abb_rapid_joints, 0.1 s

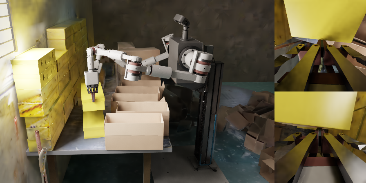R joints 157 -86 -98 -63 27 109 -88, 680 -193 265, 29 29 -91, 92 16 35, 0. L joints -12 85 10 -53 -104 92 31, 642 183 292, -1 4 -100, -98 -20 1, 0. Camera 524 1775 922, -10 -93 -34, -99 11 0
T_ROB_R: MoveAbsJ [157.4,-86.1,-98.1,-62.5,26.9,108.8,-87.6], vmax, fine, tool0;
T_ROB_R: g_MoveTo 0.0;
T_ROB_L: MoveAbsJ [-11.6,85.0,9.7,-53.0,-103.6,92.3,31.4], vmax, fine, tool0;
T_ROB_L: g_MoveTo 0.0;

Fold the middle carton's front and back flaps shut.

T_ROB_R: MoveAbsJ [157.5,-85.4,-97.8,-62.1,29.4,109.7,-92.0], vmax, fine, tool0;
T_ROB_L: MoveAbsJ [-12.4,82.5,8.6,-61.7,-104.0,92.4,21.1], vmax, fine, tool0;
